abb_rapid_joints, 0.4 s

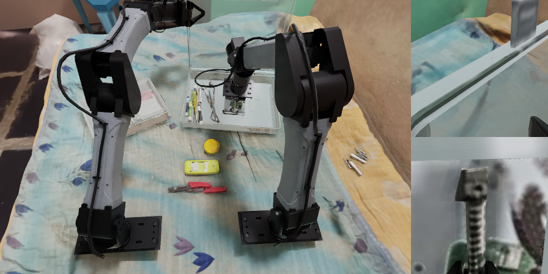R joints 10 124 85 -38 5 18, 448 -149 33, 24 -4 -97, -15 -99 0, 14. L joints -9 152 148 -19 45 6, 654 -8 250, 54 -80 -27, -79 -59 18, 61. Camera -34 -3 603, 49 -4 -87, -5 -100 1
T_ROB_R: MoveAbsJ [9.6,123.9,85.0,-37.6,4.6,17.8], vmax, fine, tool0;
T_ROB_R: g_MoveTo 13.9;
T_ROB_L: MoveAbsJ [-8.5,152.1,148.2,-19.0,45.3,6.2], vmax, fine, tool0;
T_ROB_L: g_MoveTo 61.2;

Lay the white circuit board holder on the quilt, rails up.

T_ROB_R: MoveAbsJ [10.6,113.8,88.3,-51.4,4.8,17.7], vmax, fine, tool0;
T_ROB_R: g_MoveTo 0.0;
T_ROB_L: g_MoveTo 60.6;
